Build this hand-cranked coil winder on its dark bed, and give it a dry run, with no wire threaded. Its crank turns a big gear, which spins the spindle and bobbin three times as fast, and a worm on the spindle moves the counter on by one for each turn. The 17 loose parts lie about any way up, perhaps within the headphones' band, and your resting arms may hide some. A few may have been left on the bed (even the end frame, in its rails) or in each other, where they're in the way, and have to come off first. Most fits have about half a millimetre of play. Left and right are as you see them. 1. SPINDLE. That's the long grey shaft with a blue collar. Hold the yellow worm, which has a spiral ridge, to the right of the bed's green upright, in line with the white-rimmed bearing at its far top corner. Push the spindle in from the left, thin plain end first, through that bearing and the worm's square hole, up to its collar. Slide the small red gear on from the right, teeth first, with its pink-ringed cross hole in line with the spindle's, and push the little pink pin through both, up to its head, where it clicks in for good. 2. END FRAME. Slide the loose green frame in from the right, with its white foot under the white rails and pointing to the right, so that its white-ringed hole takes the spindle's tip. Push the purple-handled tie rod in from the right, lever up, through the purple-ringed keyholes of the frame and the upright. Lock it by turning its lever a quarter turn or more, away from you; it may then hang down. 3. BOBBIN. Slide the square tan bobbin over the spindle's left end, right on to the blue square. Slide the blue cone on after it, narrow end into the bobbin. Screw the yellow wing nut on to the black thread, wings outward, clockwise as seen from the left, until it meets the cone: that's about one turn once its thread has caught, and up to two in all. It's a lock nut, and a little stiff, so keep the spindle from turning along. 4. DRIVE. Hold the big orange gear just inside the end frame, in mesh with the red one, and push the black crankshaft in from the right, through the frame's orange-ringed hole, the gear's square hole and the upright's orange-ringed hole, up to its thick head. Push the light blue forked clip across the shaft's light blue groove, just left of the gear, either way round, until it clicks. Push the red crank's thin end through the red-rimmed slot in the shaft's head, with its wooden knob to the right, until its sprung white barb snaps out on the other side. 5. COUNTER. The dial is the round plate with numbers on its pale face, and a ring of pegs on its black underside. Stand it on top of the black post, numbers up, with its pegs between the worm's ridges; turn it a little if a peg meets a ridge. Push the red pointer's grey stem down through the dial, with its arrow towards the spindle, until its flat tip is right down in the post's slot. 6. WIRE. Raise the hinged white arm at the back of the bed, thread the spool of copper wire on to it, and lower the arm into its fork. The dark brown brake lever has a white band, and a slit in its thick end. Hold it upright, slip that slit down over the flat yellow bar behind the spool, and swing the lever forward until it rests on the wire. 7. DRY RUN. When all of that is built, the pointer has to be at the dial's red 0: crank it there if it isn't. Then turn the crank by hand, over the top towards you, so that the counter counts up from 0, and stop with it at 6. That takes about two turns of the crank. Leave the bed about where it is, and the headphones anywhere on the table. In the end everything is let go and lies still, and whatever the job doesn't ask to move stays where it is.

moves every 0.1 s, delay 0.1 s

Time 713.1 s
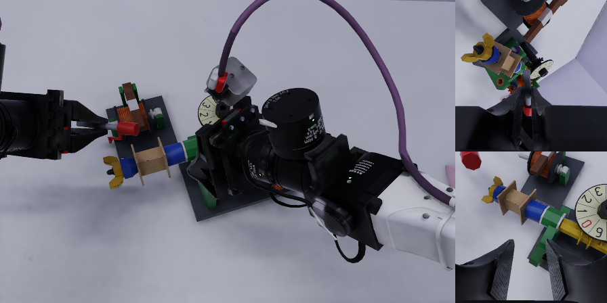C562 R499642323428548549564522573037 L467633330536578552504444582007

R485458497503512530500 L520483486512502486494
R484455494502512533500 L516483493510502488494
R485449495502512535500 L510482505508500491494
R487446495501512537500 L508488506506500493494
R489446494501510536500 L506491504505500494494
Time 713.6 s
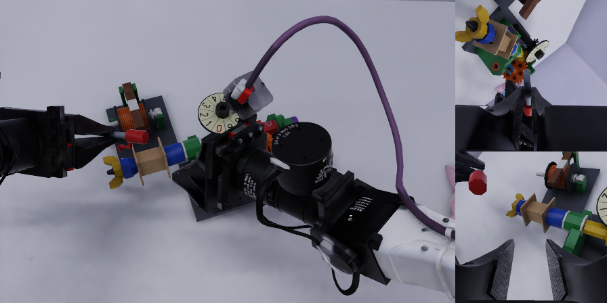C562 R495639318423531555563542565037 L471630325543570557499437578007

R492446495501509534500 L506492504505500495494
R494448497501508530500 L506492503505501495494
R497454501503507523500 L505492503505501496494
R496459505504506518500 L503492502504501498494
R495466508504505514500 L502494501503500499494
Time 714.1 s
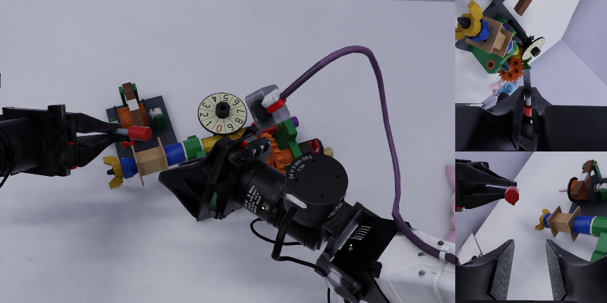C562 R492631315420513559554560559037 L472629326546567559496435576007

R493471508504504511500 L501497500
R491475509503504510500
R490477510503504509500 L499502500
R490475511504504508500 L498503500
R491471510505504508500 L498503500
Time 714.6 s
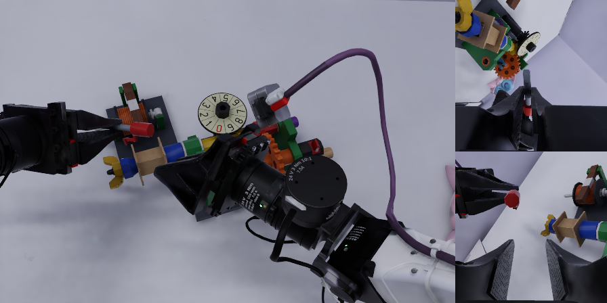C562 R490630316420510560551564558037 L473627326547565560496433575007

R492468510506504509500 L498503500
R494468509506504509500 L498503500
R494470508505504508500 L498503500
R495471508505504507500 L499502500
R495472508505503507500 L499502500
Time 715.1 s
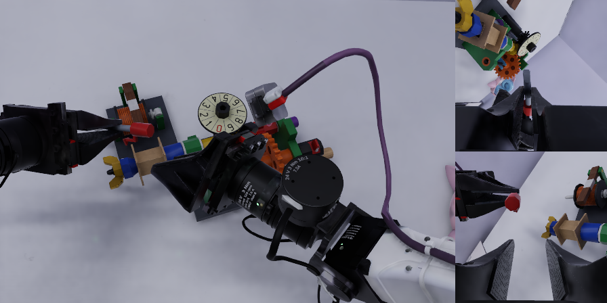C562 R489630316421509560551564557037 L473628326547565560496434575007

R496475507505503506500
R498482505504502505500
R500491502502501503500
R500497500
hold
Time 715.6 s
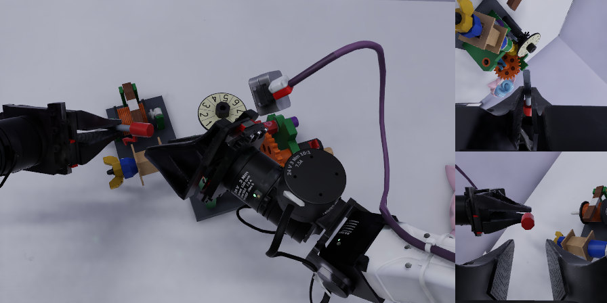C562 R488623318422501563548564559037 L473628326546565560496434575007

hold
hold
hold
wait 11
R495501505498501499495
R490500508498501499495
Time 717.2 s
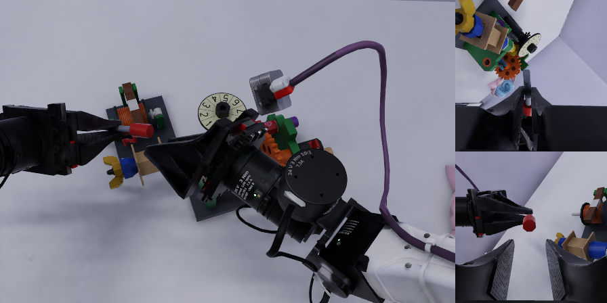C562 R488622318422500563548565559037 L473628326546565560496434575007

R489500509
R488501509498501499500
R490502508497501499500
R490502508497501499500
R491502507
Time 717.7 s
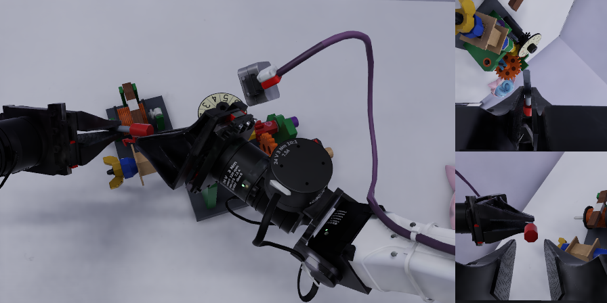C562 R485622321422501563548566558033 L473628326546565560496434575007

R492502507
R492503507
R491502508
R493502507
R495502505
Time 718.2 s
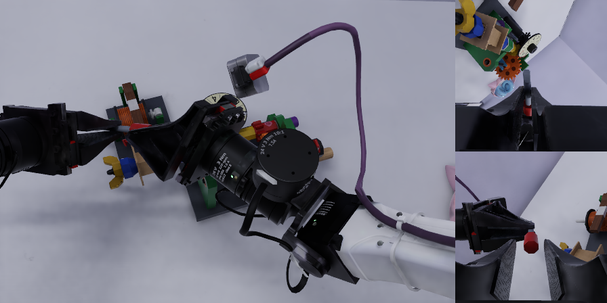C562 R482622323422501563548566558033 L473628326546565560496434575007

R497502503
R498501502
R498501503
R498501503
R498501502
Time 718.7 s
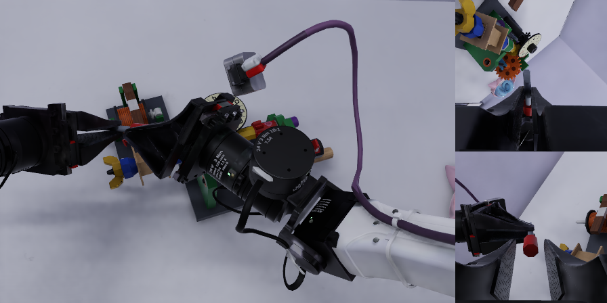C562 R481622324422502563548566557033 L473628326546565560496434575007

R499502501
hold
hold
hold
hold
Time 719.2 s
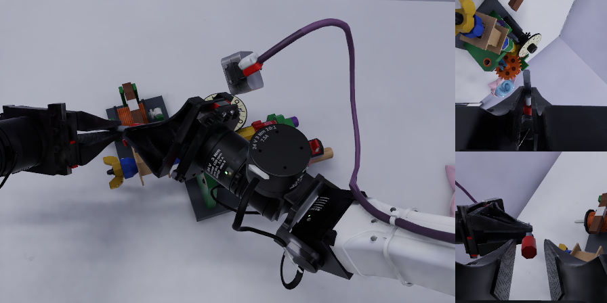C562 R481623324423503563549566557033 L473628326546565560496434575007

hold
R500499500500500500467
R500499500500500500467
R500499500500500500480
R500499500500500500486
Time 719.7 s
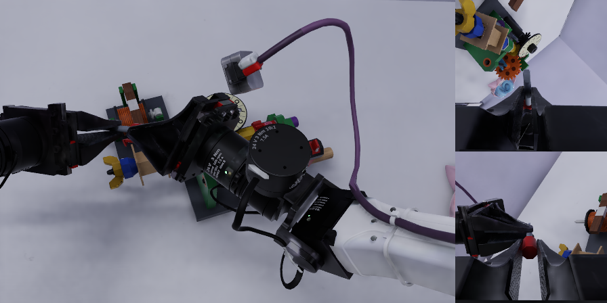C562 R481623324423503563549567556015 L473628326546565560496434575007

R500499500500500500486
R501499500500500500486
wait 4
L500500500500500500517
L500499500500500500517
L500499500500500500515
R500498500
R500497500
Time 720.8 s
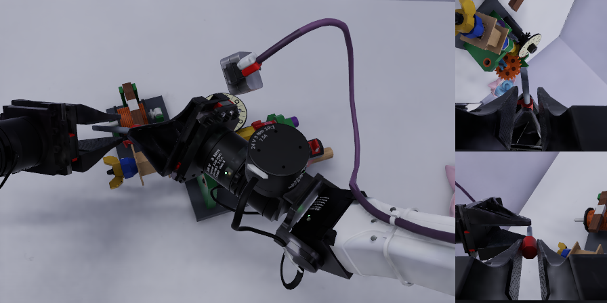C562 R481623324423504563550567556015 L473628326546565560496434575023

R500497500
R500497500
R500497500
R500497500
R500497500
R500497500
R500497500
R500497500
R500497500
R500498500
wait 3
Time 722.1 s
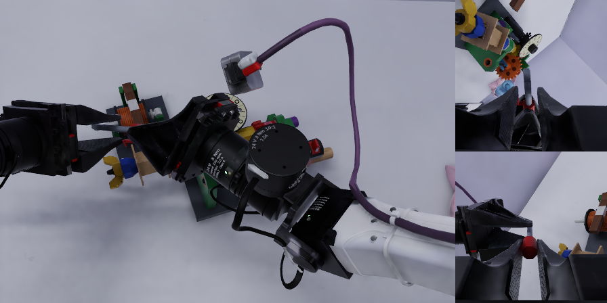C562 R481623324423503563549567556015 L473628326546566560496434575023

hold
hold
R488505504503504495490 L494491493
R476509507507509490490 L489484486
R467515508509512485490 L485477480
R465525510510514480490 L484474475
